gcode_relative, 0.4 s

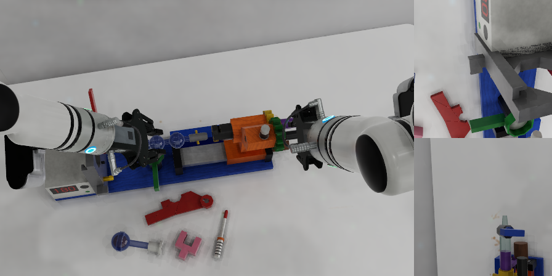R 404 -126 174, 50 1 -86, -86 -1 -50, 26. L 455 87 112, 24 -50 -83, 96 1 28, 26. Camera 110 55 785, 45 -7 -89, -15 -99 0

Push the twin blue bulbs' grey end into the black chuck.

T1 G91 G1 X14.9 Y-6.1 Z-24.1 A-0.1 B0.0 C-0.1 S25.8
T2 G91 G1 X0.3 Y0.4 Z0.0 A0.0 B0.0 C0.0 S0.0
